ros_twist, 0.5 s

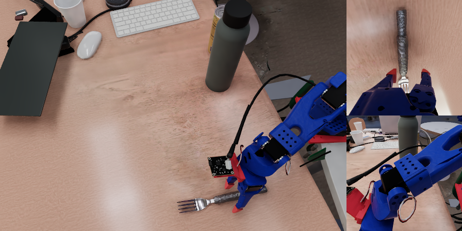R 228 210 42, 28 27 -92, -26 95 20, 41. Camera 350 320 605, 3 -45 -89, -100 -7 0

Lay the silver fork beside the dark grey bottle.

twist: {linear: {x: 0.001, y: 0.010, z: -0.045}, angular: {x: 0.00, y: 0.00, z: 0.01}}
gripper: {position: 0.000}
